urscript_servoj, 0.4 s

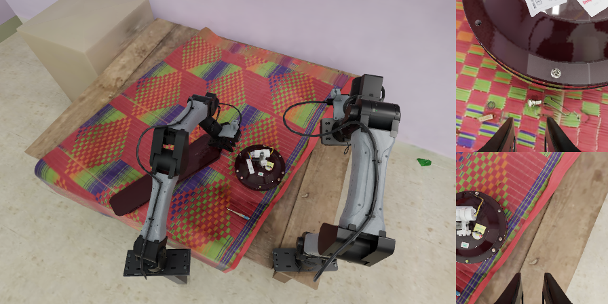R joints -14 78 100 -86 -7 -11, 274 -286 317, 45 1 -89, -2 -100 -2, 17. L joints -18 145 124 -72 40 96, 418 -12 52, -24 -59 -77, -92 39 -1, 23. Camera -149 -10 923, 53 1 -85, -1 -100 -2
servoj([-0.2442, 1.3653, 1.7420, -1.4928, -0.1215, -0.1989]) # right
rq_move(211) # right
servoj([-0.3175, 2.5256, 2.1567, -1.2580, 0.6903, 1.6772]) # left
rq_move(195) # left

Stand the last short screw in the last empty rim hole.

servoj([-0.2442, 1.3653, 1.7420, -1.4928, -0.1237, -0.1994]) # right
rq_move(212) # right
servoj([-0.3296, 2.5447, 2.1416, -1.2506, 0.7199, 1.6923]) # left
rq_move(197) # left
